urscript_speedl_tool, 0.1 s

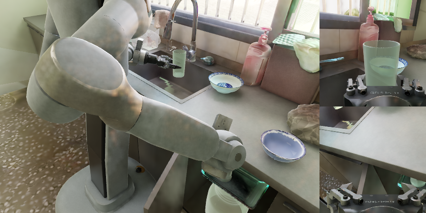R 142 568 560, 1 67 75, 92 29 -27, 101. L 104 486 1037, 98 19 -9, -7 -9 -99, 63. Camera 596, 0 59 81, 100 0 0

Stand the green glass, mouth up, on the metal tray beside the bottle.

speedl(in_tool([0.000, 0.000, 0.000, 0.00, 0.00, 0.00]), a=5) # right
rq_move(1) # right
speedl(in_tool([0.099, 0.445, 0.247, -1.23, -0.10, 0.46]), a=5) # left
rq_move(201) # left
